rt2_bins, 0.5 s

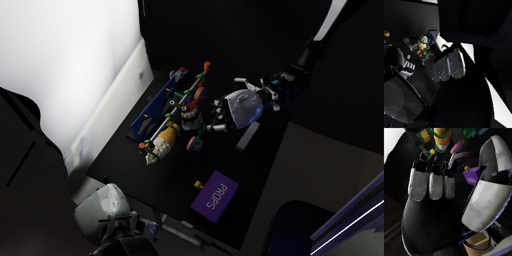R 392 -28 99, 25 35 -90, -45 -78 -43, 42, tips 35 104 72, 37 38 78, 22 74 7, 37 72 -7, 50 71 -23. L 455 319 203, -16 -55 -82, 95 -30 1, 58, tips 22 -113 80, 22 -29 82, 19 -76 9, 34 -74 0, 49 -77 -18. Camera 273 443 832, 21 -50 -84, -92 -40 0

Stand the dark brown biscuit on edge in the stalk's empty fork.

0 147 135 138 103 76 145 255 128 128 128 128 128 128 128 128 128 128 128 128 128 128 128 128 128 128 128 128 128 85 128 128 128 128 128 128 128 128 128 128 128 128 128 128 128
